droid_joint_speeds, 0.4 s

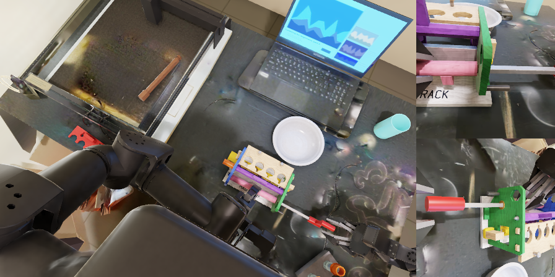R joints -11 -68 50 -78 -21 -23 55, 304 -327 79, 0 69 -73, 100 0 0, 33. L joints -35 10 -97 -106 32 81 49, 292 -83 62, 72 -23 -66, -68 -3 -73, 19. Camera 166 16 899, 24 13 -96, 49 -87 0

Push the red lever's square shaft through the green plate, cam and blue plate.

[0.00, 0.02, 0.01, -0.02, 0.04, 0.03, -0.05, 0.68, 0.00, 0.00, 0.00, 0.00, 0.00, 0.00, 0.00, 1.00]
